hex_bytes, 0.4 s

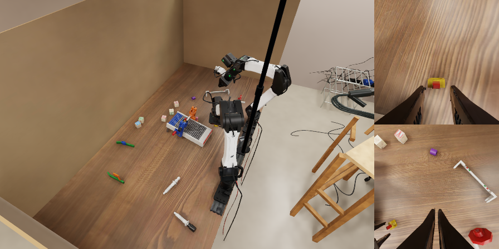R 216 844 1179, -41 87 29, 57 0 82, 5. L 191 997 989, 8 86 50, 98 1 -18, 32. Camera 1046, 0 72 70, 100 0 0

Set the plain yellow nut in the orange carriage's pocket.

800800800800800800F307FF7FE7FC8007FE801C2E
